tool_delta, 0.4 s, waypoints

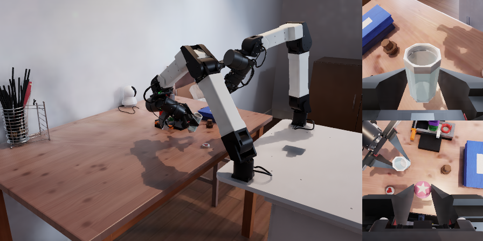R 164 328 1228, -47 84 26, 49 0 87, 29. L 62 428 1217, 72 58 38, 25 30 -92, 37. Camera 502, 0 33 94, 100 -1 0

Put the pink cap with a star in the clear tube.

R522456511500476496471 L500500500500500500463
